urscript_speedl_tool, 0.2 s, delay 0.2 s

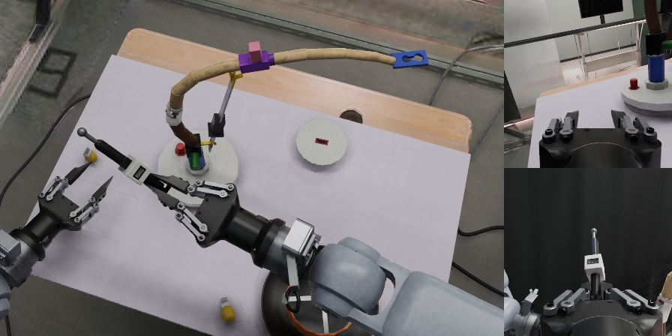R -137 677 266, -88 0 48, 47 -7 88, 15. L -290 919 379, 51 25 83, 82 15 -55, 50. Camera 983, 0 92 39, 100 0 0

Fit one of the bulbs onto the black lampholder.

speedl(in_tool([0.000, 0.000, 0.000, 0.00, 0.00, 0.00]), a=5) # right
rq_move(255) # right
speedl(in_tool([-0.005, 0.006, 0.000, 0.01, -0.03, 0.01]), a=5) # left
rq_move(113) # left
